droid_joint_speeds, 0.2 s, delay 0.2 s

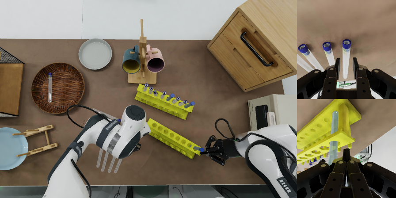R joints 1 -17 -1 -147 39 107 52, 343 -229 124, -25 61 -75, -94 -35 3, 0. L joints -20 14 -16 -120 -3 104 -13, 353 134 38, -46 20 -87, -35 -93 -3, 27. Camera 464 36 897, 16 -3 -99, -1 -100 2

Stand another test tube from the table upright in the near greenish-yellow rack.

[0.00, 0.02, 0.00, 0.02, -0.01, -0.02, -0.01, 1.00, -0.01, 0.00, 0.01, 0.00, 0.01, 0.00, -0.03, 0.69]
